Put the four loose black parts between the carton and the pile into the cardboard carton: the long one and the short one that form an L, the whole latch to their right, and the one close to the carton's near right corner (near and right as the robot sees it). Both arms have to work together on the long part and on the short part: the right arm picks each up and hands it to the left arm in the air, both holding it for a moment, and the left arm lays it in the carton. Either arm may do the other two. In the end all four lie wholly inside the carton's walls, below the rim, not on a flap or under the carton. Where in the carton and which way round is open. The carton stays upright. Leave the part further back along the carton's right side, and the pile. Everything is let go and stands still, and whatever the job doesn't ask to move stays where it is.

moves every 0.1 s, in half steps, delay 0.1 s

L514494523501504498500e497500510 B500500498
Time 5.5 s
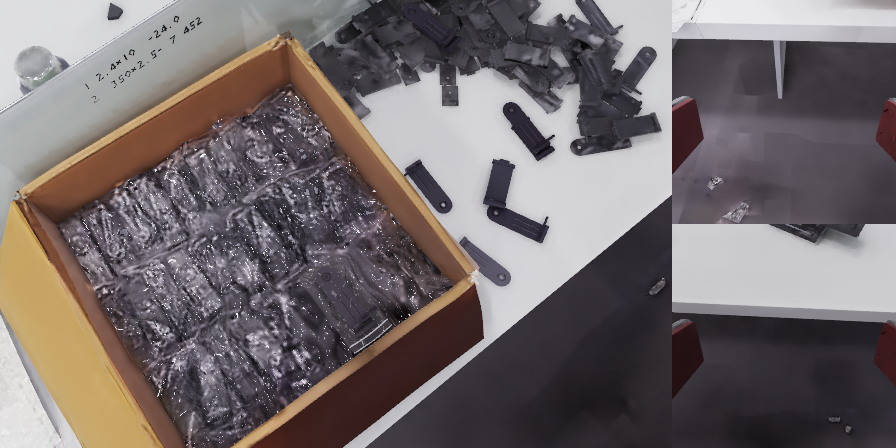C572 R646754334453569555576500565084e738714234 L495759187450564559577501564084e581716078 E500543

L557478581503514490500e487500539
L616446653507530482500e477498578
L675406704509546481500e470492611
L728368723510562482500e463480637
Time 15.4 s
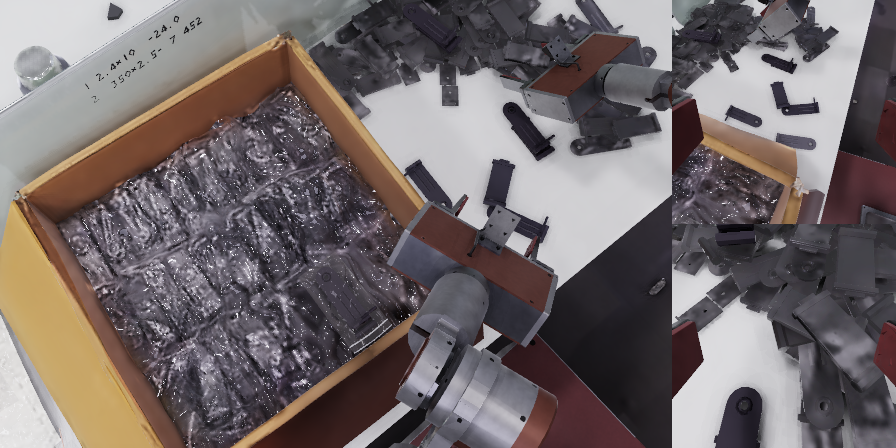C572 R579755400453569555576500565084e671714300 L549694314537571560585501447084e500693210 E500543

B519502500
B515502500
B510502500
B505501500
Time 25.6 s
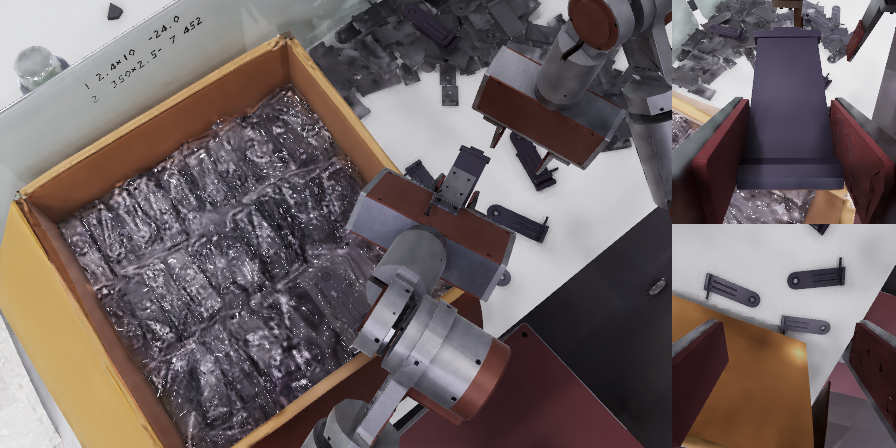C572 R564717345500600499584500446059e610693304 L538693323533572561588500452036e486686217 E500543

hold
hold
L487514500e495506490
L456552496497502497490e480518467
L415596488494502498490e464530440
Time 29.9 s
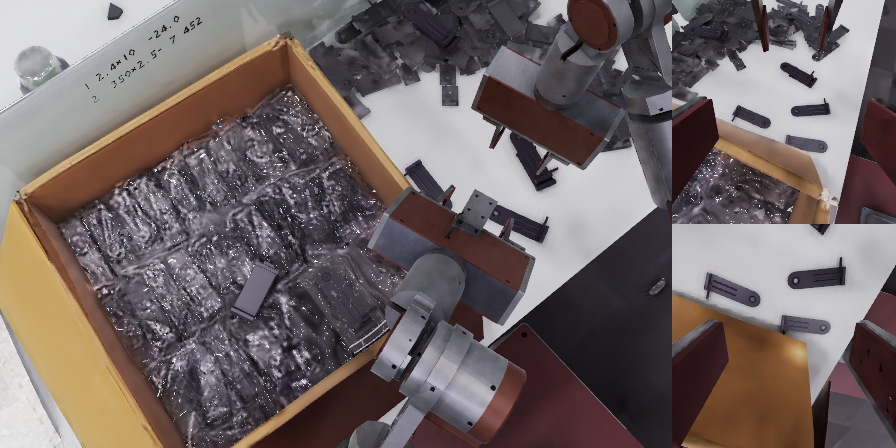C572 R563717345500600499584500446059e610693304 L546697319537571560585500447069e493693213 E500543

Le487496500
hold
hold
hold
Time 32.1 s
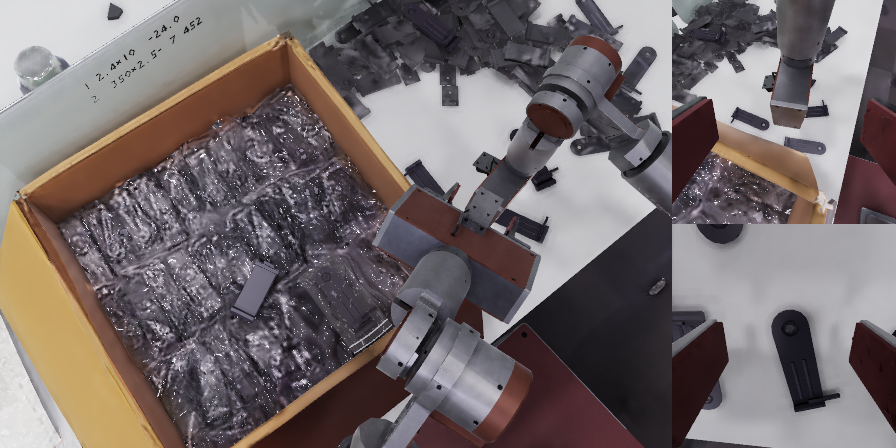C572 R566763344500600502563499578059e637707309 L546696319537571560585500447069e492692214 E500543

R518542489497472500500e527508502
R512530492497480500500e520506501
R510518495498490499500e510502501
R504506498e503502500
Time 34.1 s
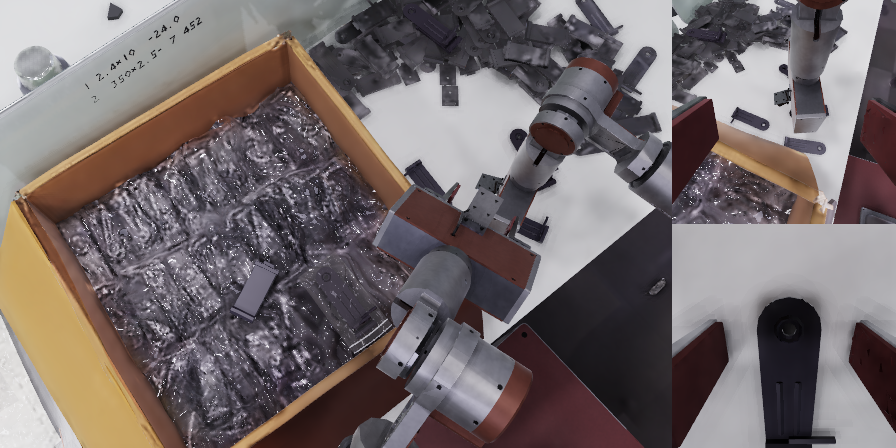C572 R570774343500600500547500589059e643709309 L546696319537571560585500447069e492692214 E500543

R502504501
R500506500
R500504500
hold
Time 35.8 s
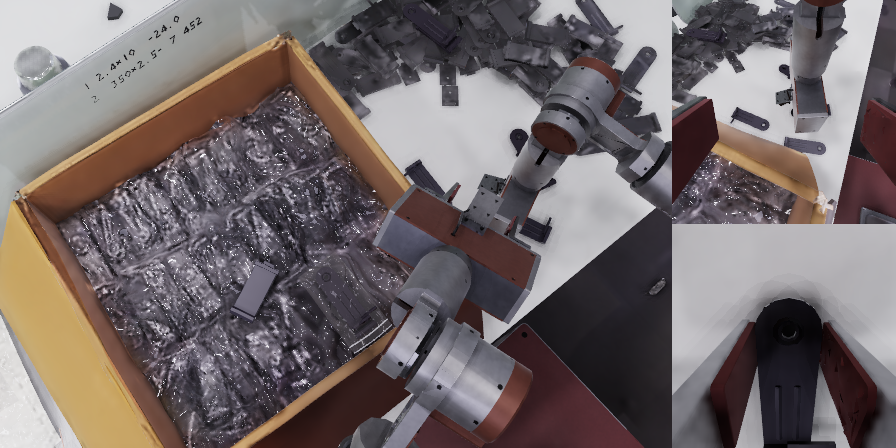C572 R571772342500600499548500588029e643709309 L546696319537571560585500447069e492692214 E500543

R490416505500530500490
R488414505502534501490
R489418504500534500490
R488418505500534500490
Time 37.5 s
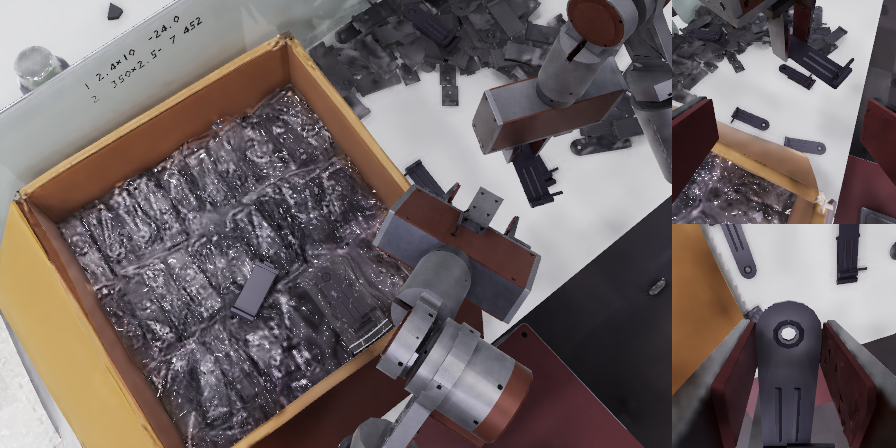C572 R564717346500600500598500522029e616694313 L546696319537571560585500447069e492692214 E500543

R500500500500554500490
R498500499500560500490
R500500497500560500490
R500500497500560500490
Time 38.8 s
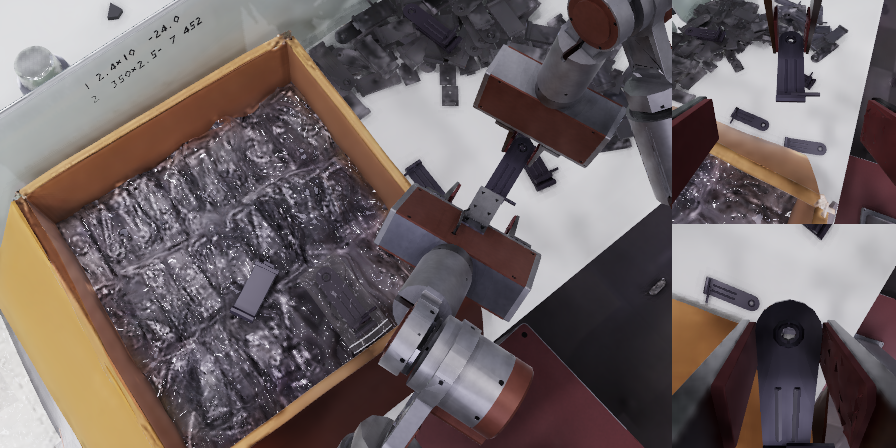C572 R564717346501600500584499446029e611693306 L548699321537571560585500447069e493691214 E500543

L549574571e529488525
L549578569e532486527
L537568555500500503500e527488523
L524542534e518492516
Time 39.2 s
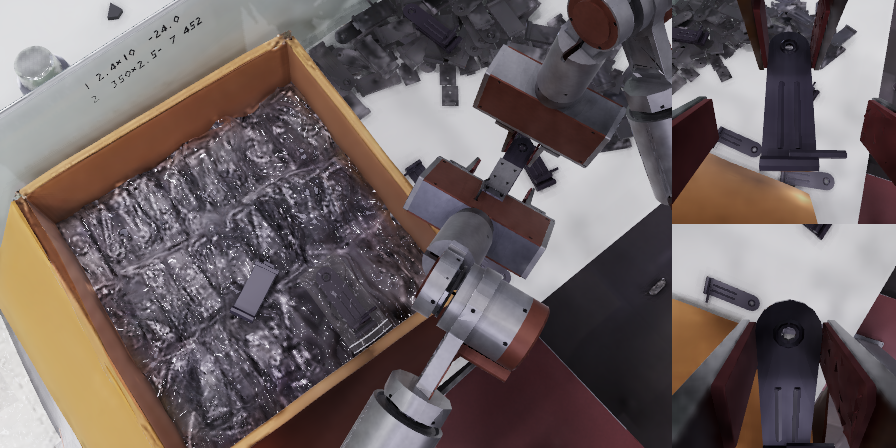C572 R564717346501600500584499446029e611693306 L557714335538571559584499446069e498689219 E500543

L508518512e506498505
hold
hold
hold
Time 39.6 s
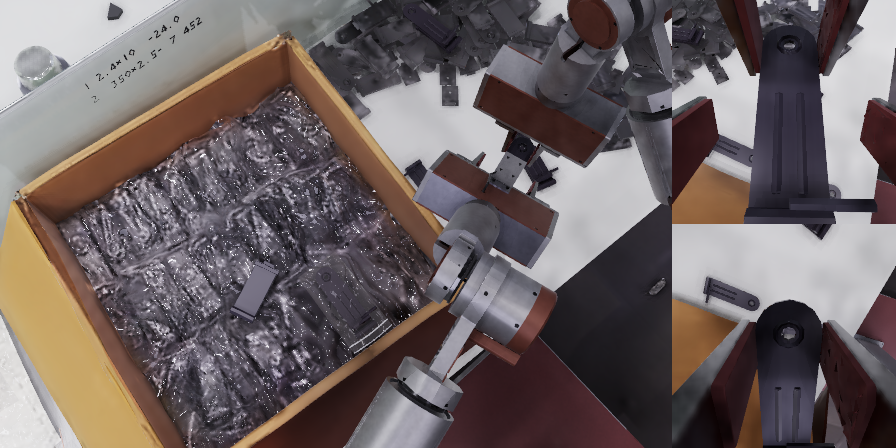C572 R564717346501600500584499446029e611693306 L559718338538571559584500446069e500688221 E500543

hold
L500500500500500500460
L500498500500500500460
L500498500500500500460
L500500500500500500466
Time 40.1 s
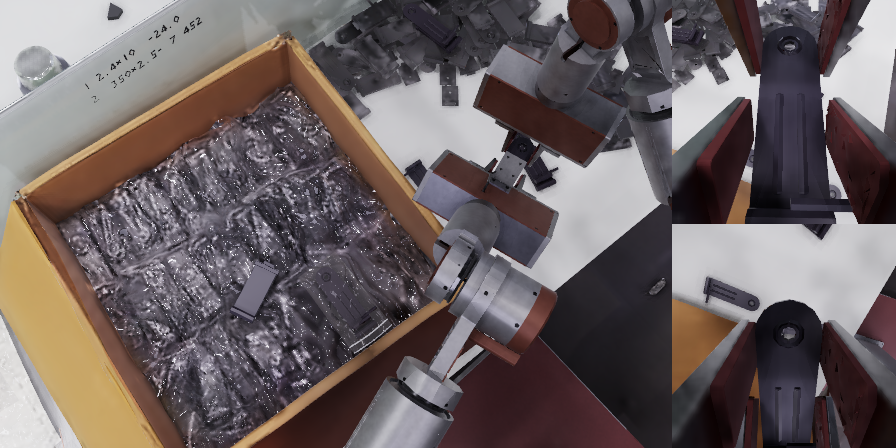C572 R564717346501600500584499446030e611693306 L559718338538571560584500446032e500688221 E500543

L500500500500500500471
L500500500500500500471
L500500500500500500471
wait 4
R500500500500500500531
R500500500500500500531
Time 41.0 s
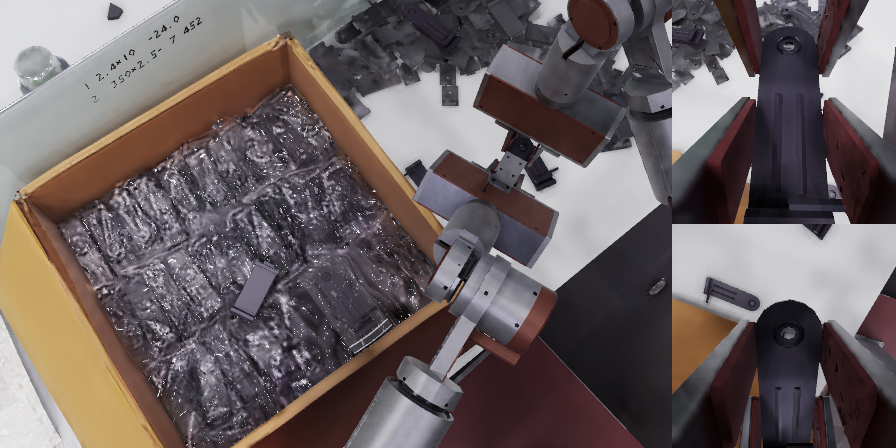C572 R564717346501600500584500446034e611693306 L559717338538571560584500446030e500688221 E500543

R500500500500500500521
hold
hold
hold
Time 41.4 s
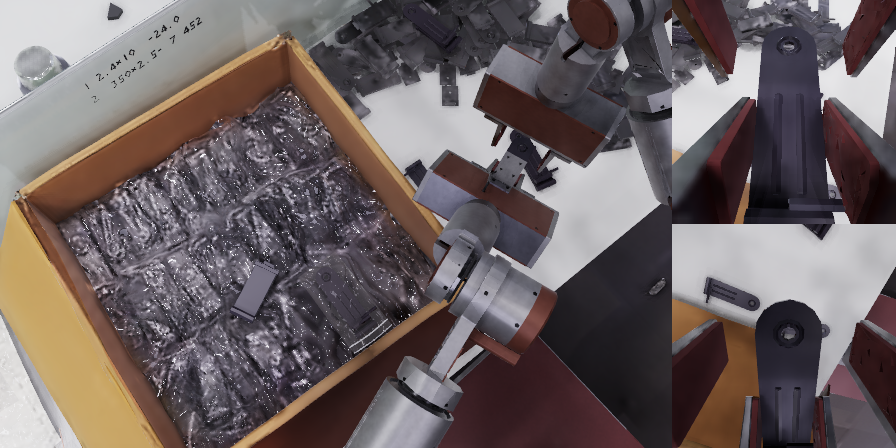C572 R564717346501600500584500446060e611693306 L559717338538571560584500446030e500688220 E500543

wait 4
L490484487
L482470474
L469448460500496500490
L456434449500492500490
L446436464497480500490e492506491
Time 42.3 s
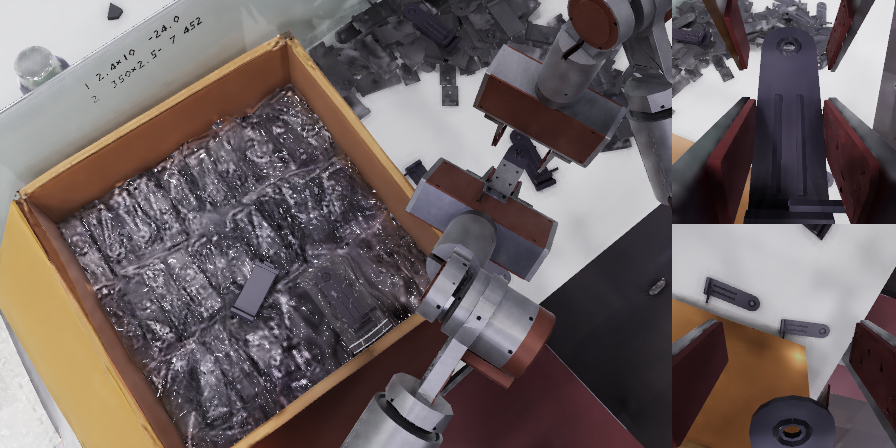C572 R564717346501600500584500446060e611693306 L555709331537571560585500448030e497689219 E500543

L438446481493470502490e507500504
L437450488493468502490
L440450490495466503490
L448456493495470503490
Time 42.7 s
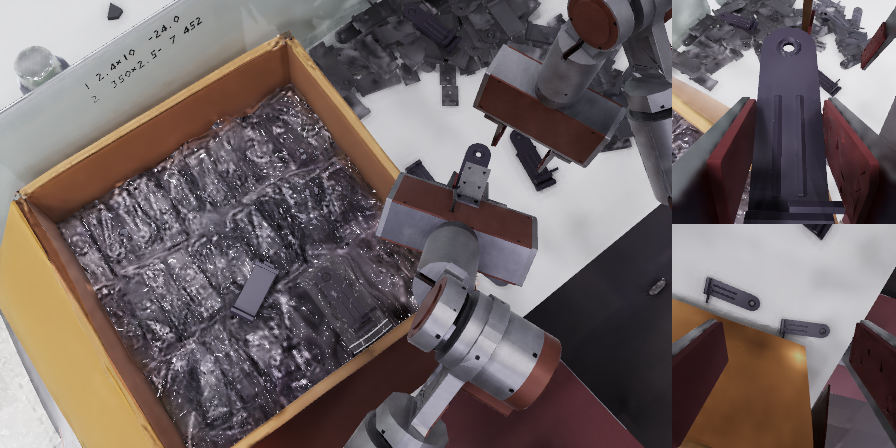C572 R564717346501600500584500446060e611693306 L541697327522574564595499468030e495689219 E500543

L457464492496476502490
L477480496499488502490e487484510
L496496499e483490504
L499500502
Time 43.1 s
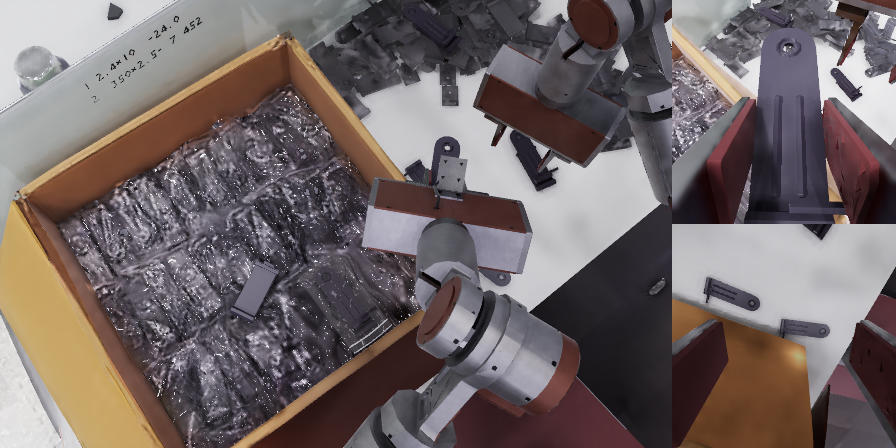C572 R564717346501600500584500446060e611693306 L534691326512576564598500482030e495686221 E500543

hold
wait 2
L483516501498498499490e492506491
L435560508497494497490e470520467
L376614507494488498490e447536436
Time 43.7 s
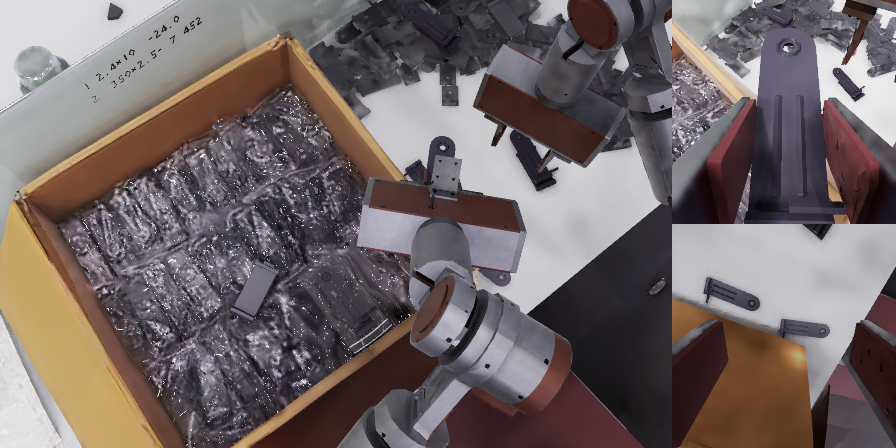C572 R564717346501600500584500446060e611693306 L531694326512576564598499483030e492686219 E500543

L321652494493482496490e429542410
L282670474494480498490e421542393
L266668450496478502490e424534385
L276646432496476505490e433522393
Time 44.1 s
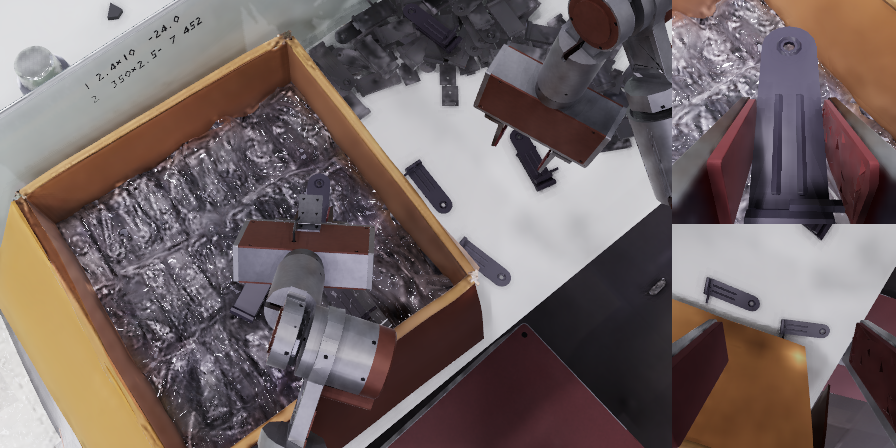C572 R564717346501600500584500446060e611693306 L491725324505578563600497495030e479694201 E500543

L313608432498480506490e448512413
L384564451499488504490e469504444
L454524479e488502477
L491504495
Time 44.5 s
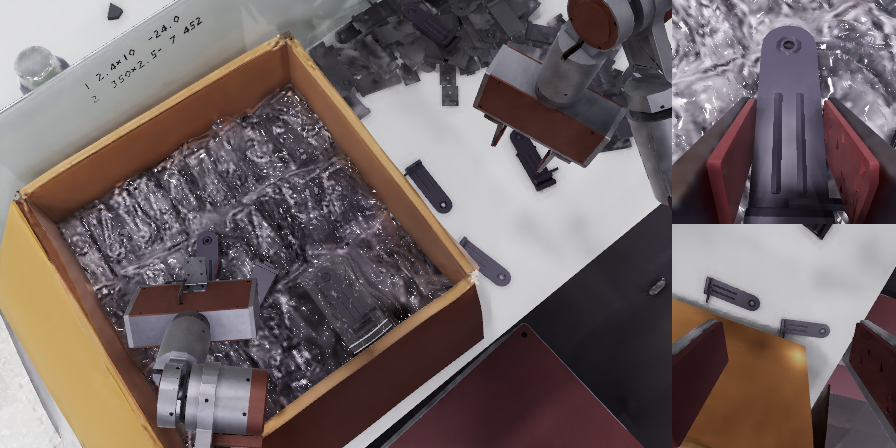C572 R564717346501600500584500446060e611693306 L459745313495579562600500507030e469697185 E500543

hold
hold
hold
L500500500500500500522
L500500500500500500522
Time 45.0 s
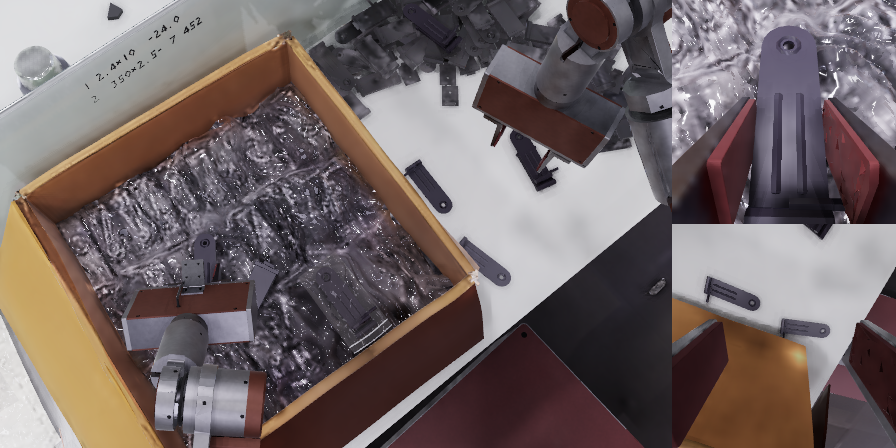C572 R564717346501600500584500446060e611693306 L458745312495579562600500507033e469697185 E500543

L499500502500500500515
hold
hold
hold
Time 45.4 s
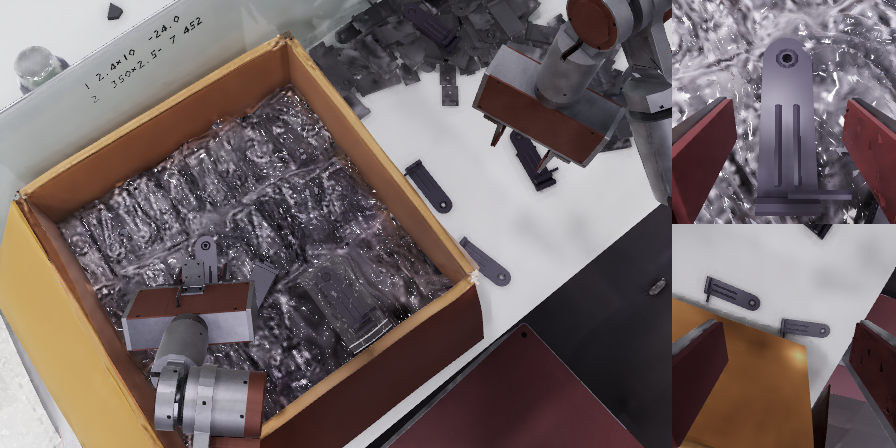C572 R564717346501600500584500446060e611693306 L458745312495579562600500507051e468697185 E500543

L500478497
L500456494
L490432481
L483414467
L483406462
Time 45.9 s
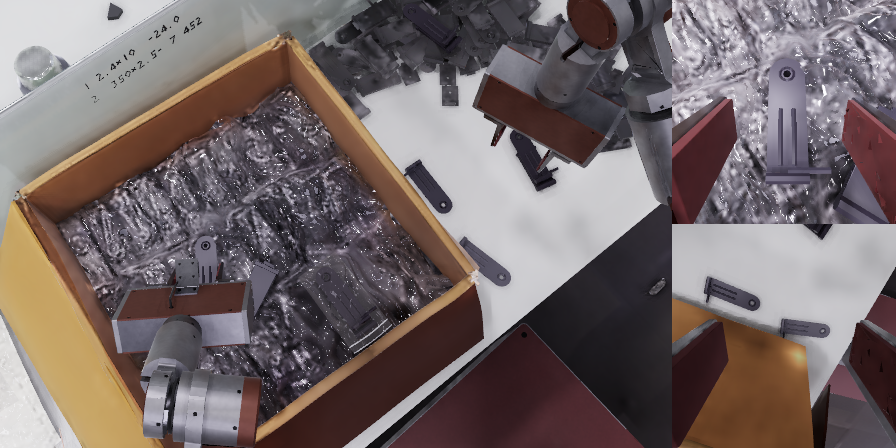C572 R564717346501600500584500446060e611693306 L458734309496579562600500507051e465695184 E500543

L481410460
L481410460
L483406462
L483420464
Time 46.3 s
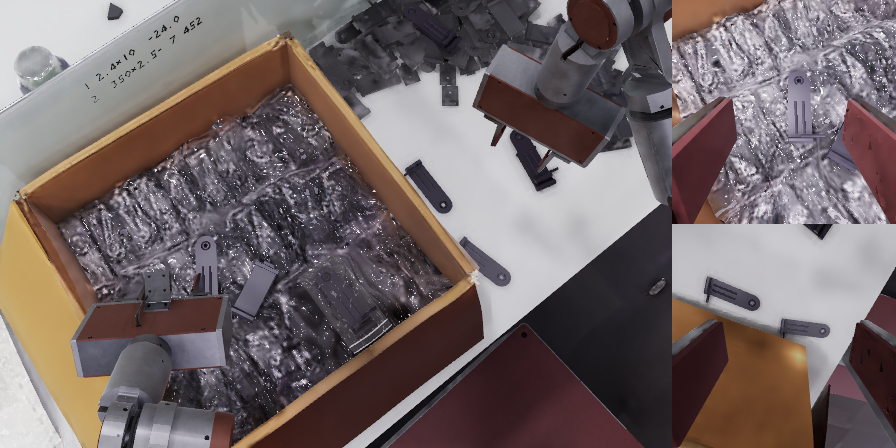C572 R564717346501600500584500446060e611693306 L454714301496579562600500507051e458690180 E500543

L486434470
L492466485
L497492497
hold
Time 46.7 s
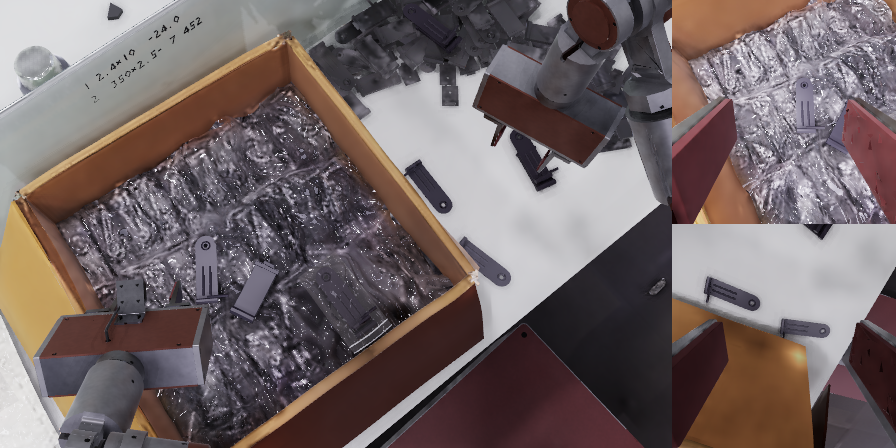C572 R564717346501600500584500446060e612693306 L452702296495578562600500507051e453686180 E500543

hold
R500506503503494500500e507506501
R504526511510482501500e524520500
R508550515514464502500e548536496
R511570512518448500500e569548493
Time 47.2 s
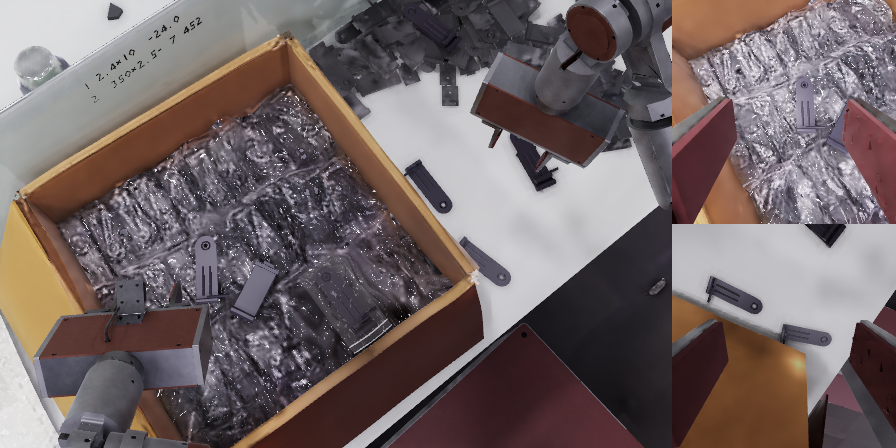C572 R564721347499600505590503456060e616696305 L452702296495578562600500507051e453686180 E500543

R512588505523436498500e590556490
R515598486523426498500e604558486
R519608466521418497500e619556481
R522612440515416495500e620548477
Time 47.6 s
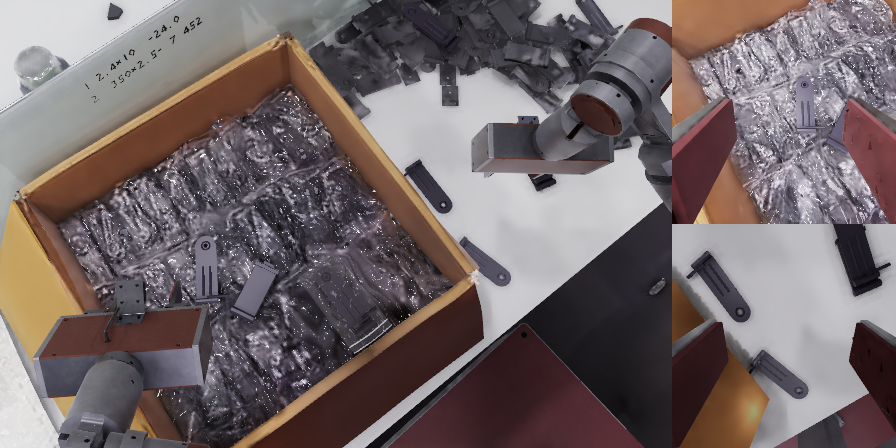C572 R566740346493598519600506508060e634707303 L451702296495578562600500507051e453686179 E500543

R527606423511420494500e618538480
R530596410507428495500e609528478
R533582407503436497500e598518478
R527560423500452500500e574510484
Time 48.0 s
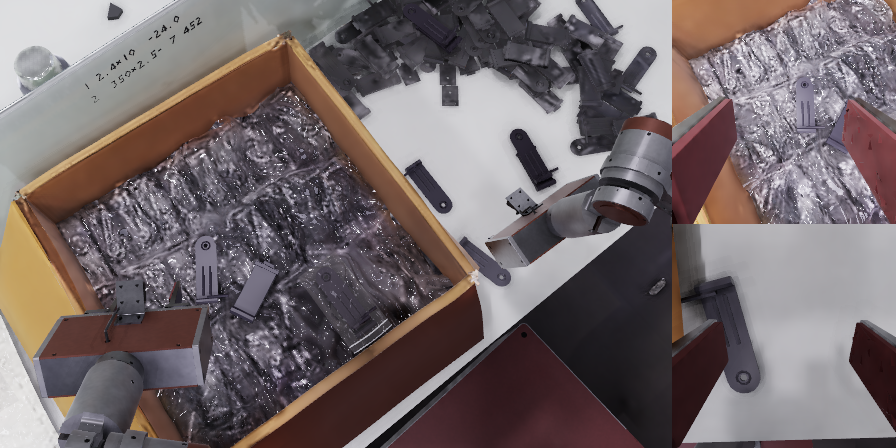C572 R571761329483597520578500563060e657715299 L451702296495578562600500507051e453686179 E500543

R522536450498474499500e543506490
R510512482498492499500e514502496
R503502497
hold
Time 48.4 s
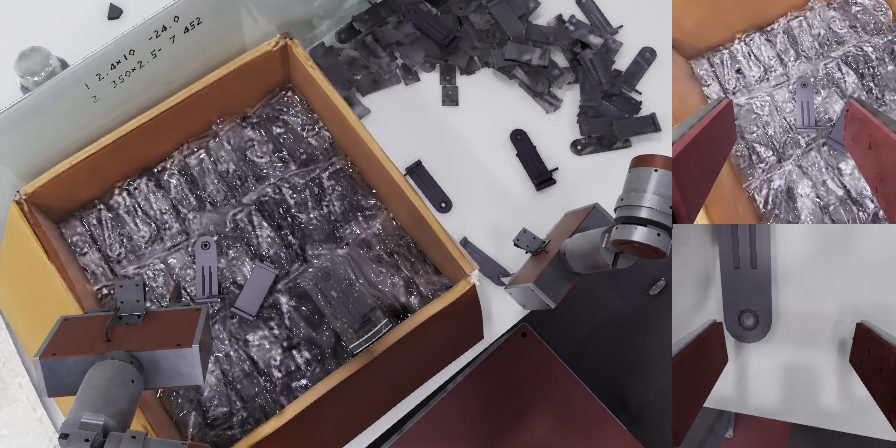C572 R574768320481597516566500575060e666716296 L452702296495578562600500507051e453686180 E500543

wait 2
R483506498e485502487
R454518492e456502462
R451520487500498500500e453502457
R475508489e477500475
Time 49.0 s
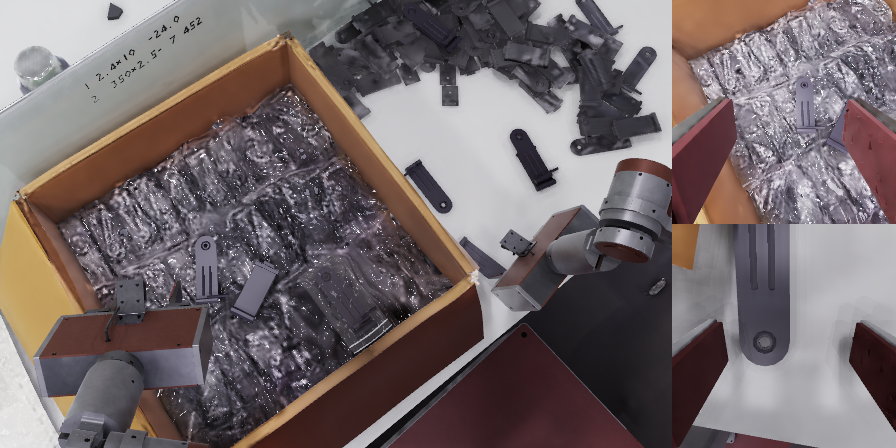C572 R569770320481597517565500576060e662716293 L452702296495578562600500507051e453686180 E500543

R495502496
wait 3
R500502500
R499504502
R500504500
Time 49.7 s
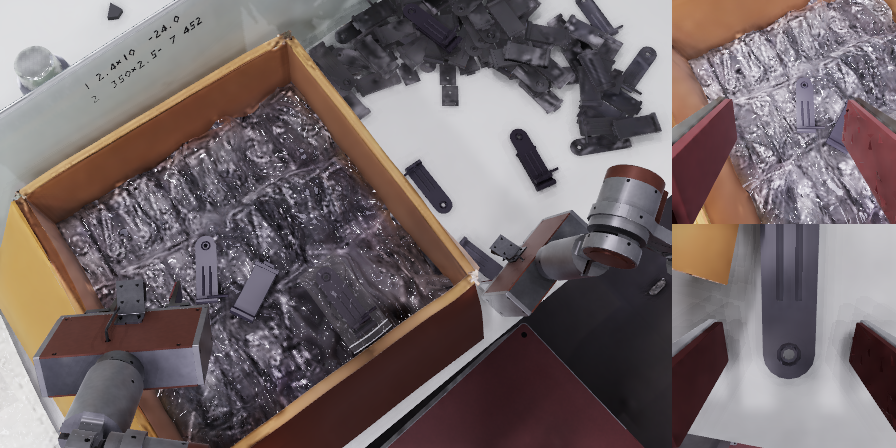C572 R567770319480597516565500576060e659716290 L452702296495578562600500507051e453686180 E500543

R502504501
R502506501
R500506500
R500504500
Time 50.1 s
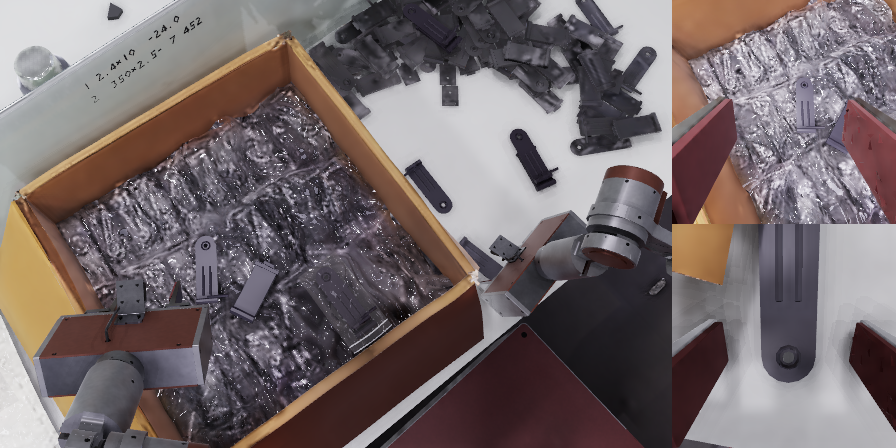C572 R567771319480597516565500576060e659716290 L452702296495578562600500507051e453686180 E500543

hold
R500504500
R499506502
R500504500
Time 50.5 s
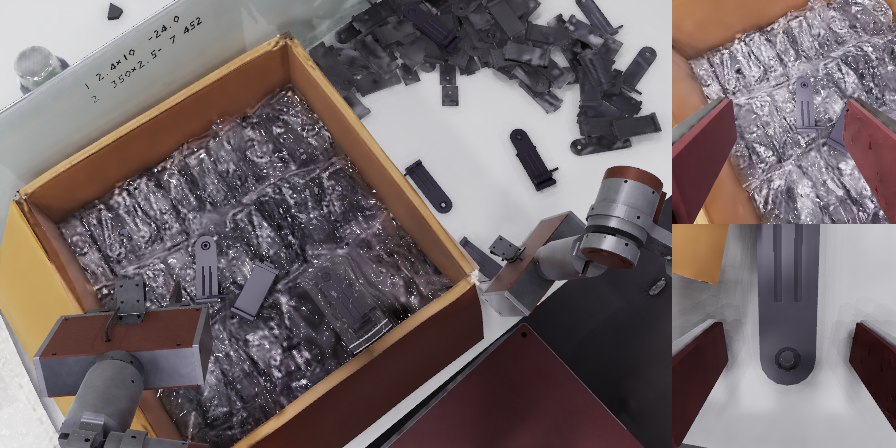C572 R567772319480597516565500576060e659716290 L452702296495578562600500507051e453686180 E500543

R500504500
R500506500
R500506500
R500504500
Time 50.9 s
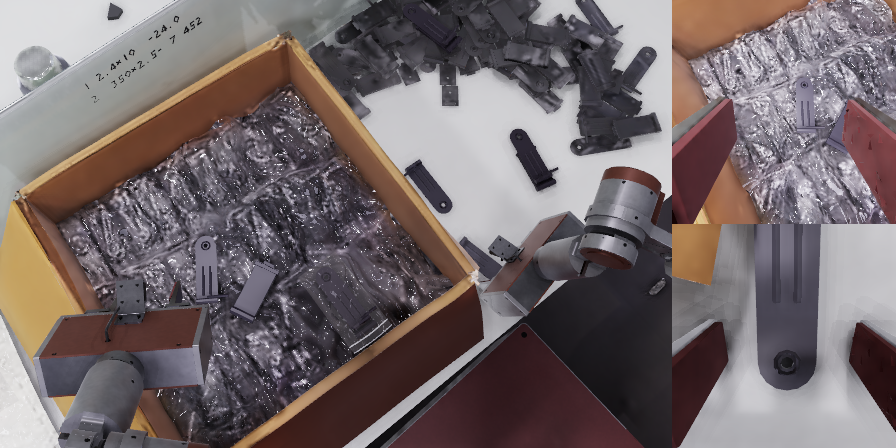C572 R567773319480597516565500576060e660716290 L452702296495578562600500507051e453686180 E500543

R500504500
R498504499
R500506500
R500506500
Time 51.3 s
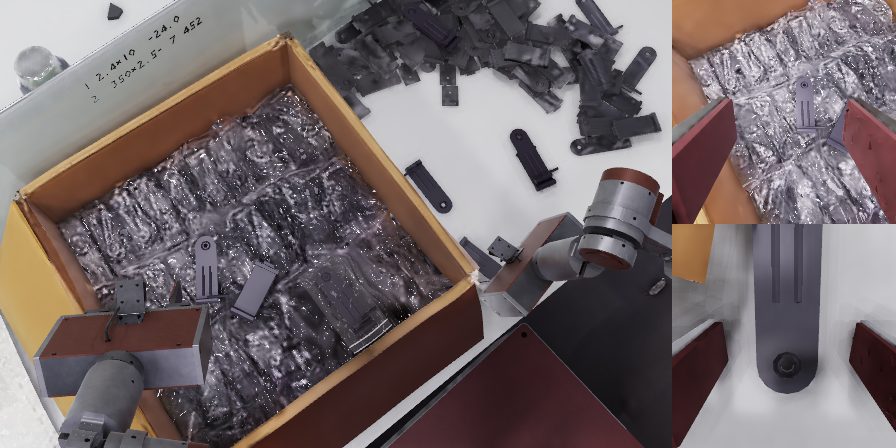C572 R567774319480597516565500576060e660716290 L452702296495578562600500507051e453686180 E500543

R500500500
R500500500
R501500498
R501498498
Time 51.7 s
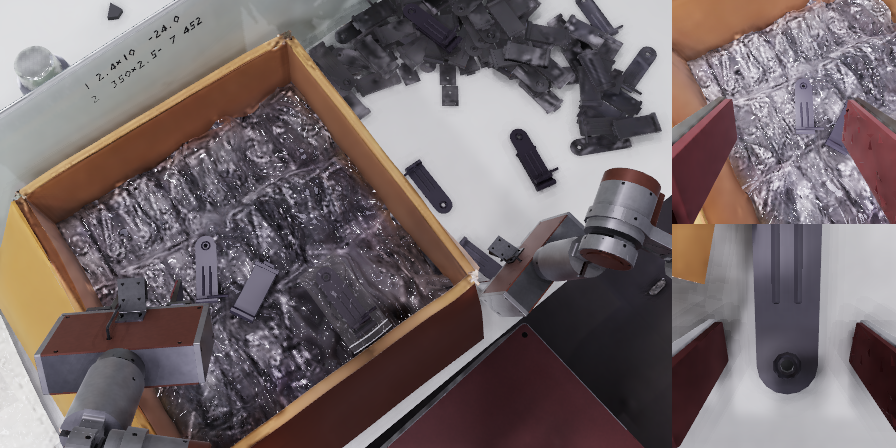C572 R567774319480597516565501576060e660716289 L452702296495578562600500507051e452686180 E500543

hold
R500500500500500500460
R500500500500500500460
R500500500500500500460
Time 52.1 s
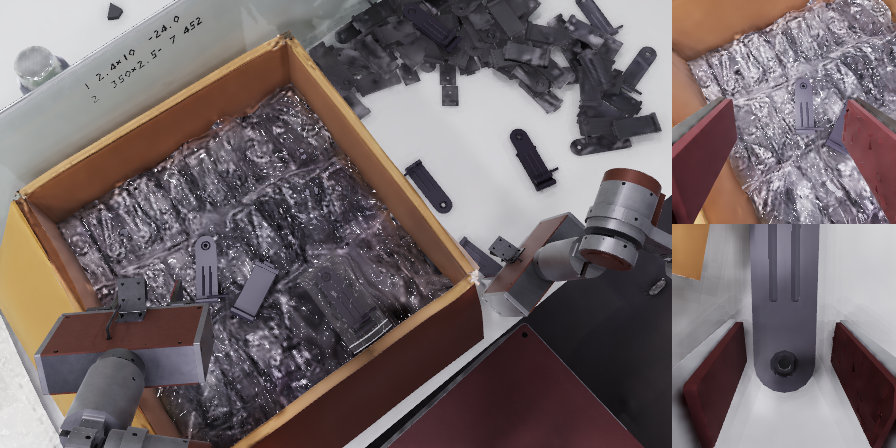C572 R567774319480597517565500576035e660716289 L452702296495578562600500507051e452686180 E500543

R500500500500500500471
R500500500500500500471
R500500500500500500471
R510498503
R522494508
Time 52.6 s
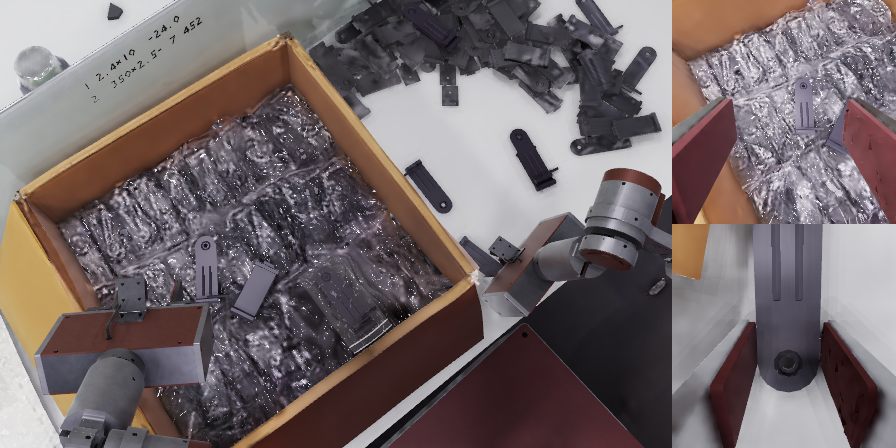C572 R567774319480597517565500576030e661716289 L452702296495578562600500507051e452686180 E500543

R526494509
R525494511
R525494511
R526494509
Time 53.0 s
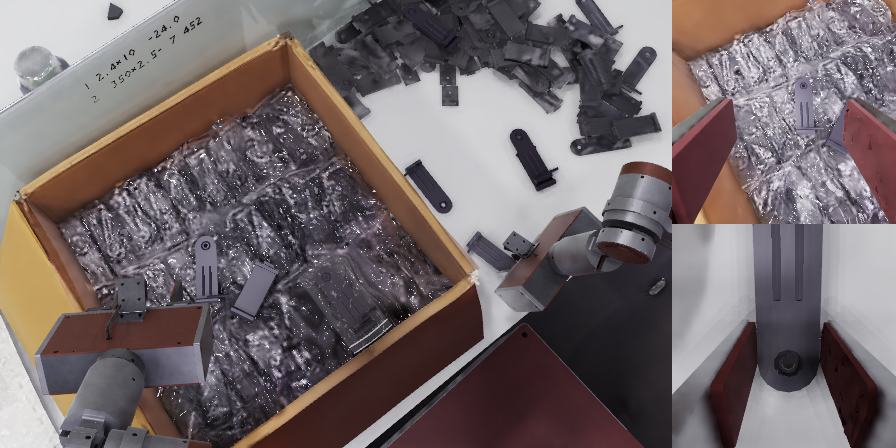C572 R573773321480597516565500576030e665717290 L452702296495578562600500507051e452686180 E500543

R516496506
R510466503
R509434502
R502414504
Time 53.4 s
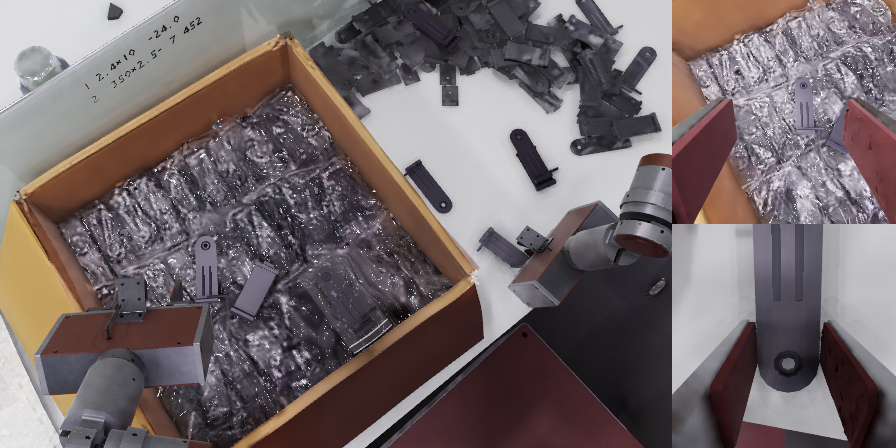C572 R576768322481597516565500576030e666717292 L452702296495578562600500507051e452686180 E500543

R495402506500496500490
R486400504500494500490
R476400503502494501490
R472400502502494501490
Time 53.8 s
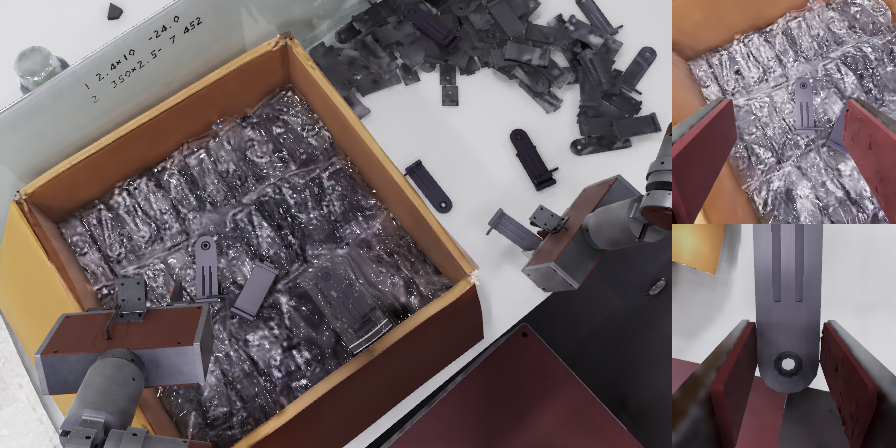C572 R575747323481597516563500578030e658715297 L452702296495578562600500507051e452686180 E500543

R472400502500492500490
R472400502500492500490
R471400504500494500490
R469398502499492502490
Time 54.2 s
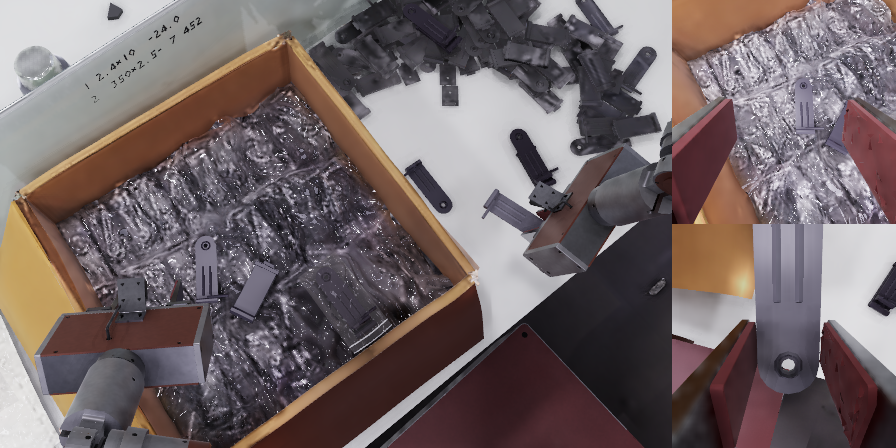C572 R570726323481597515559499581030e642710305 L452702296495578562600500507051e452686180 E500543

R467398501500492503490
R480442502
R494486500
hold
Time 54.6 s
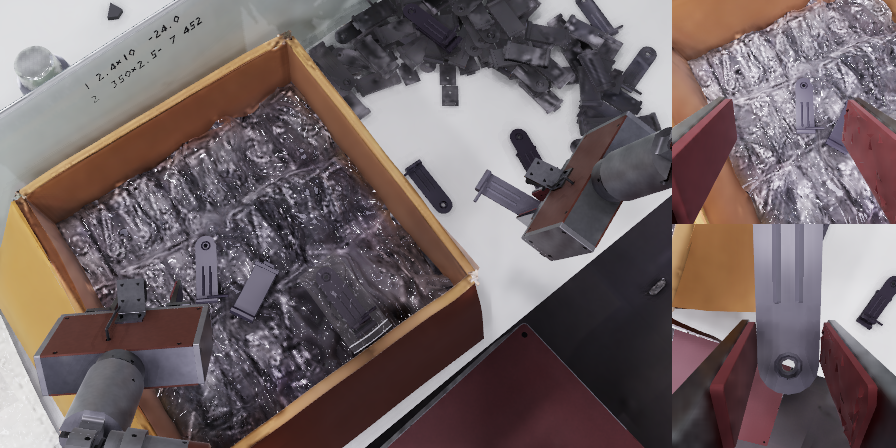C572 R565710323478597514556500583030e627702311 L452702296495578562600500507051e452686180 E500543

hold
R489456501500496500490
R476414500500492500490
R473414501502492501490
R479426500502494501490
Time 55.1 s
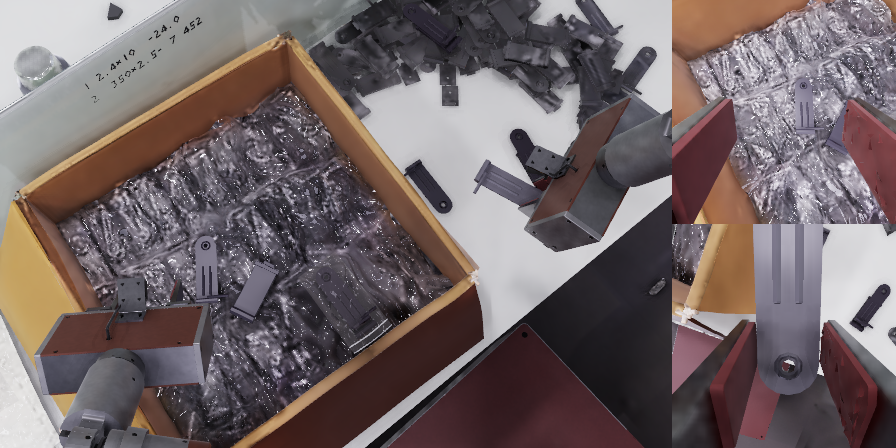C572 R562700324478597514553500585030e621696315 L452702296495578562600500507051e452686180 E500543

R487458500
R494490500e494490513
Re502496510
hold
